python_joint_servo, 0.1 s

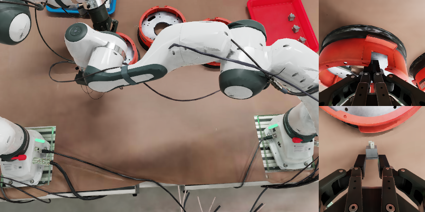R joints 72 56 2 -61 -1 116 89, 214 218 75, -2 0 -100, -27 -96 1, 24. L joints -35 33 7 -107 -32 117 -38, 434 181 48, -44 -21 -87, 49 -87 -4, 0. Camera -249 8 1085, 34 -2 -94, -7 -100 0
right.servo_j([1.252, 0.970, 0.037, -1.068, -0.012, 2.021, 1.559])
right.gripper.move(0.024)
left.servo_j([-0.603, 0.570, 0.125, -1.863, -0.561, 2.037, -0.664])
left.gripper.move(0.000)

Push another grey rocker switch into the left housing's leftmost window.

right.servo_j([1.248, 1.013, 0.022, -1.018, -0.021, 2.020, 1.566])
right.gripper.move(0.000)
left.servo_j([-0.594, 0.628, 0.108, -1.853, -0.599, 2.094, -0.627])
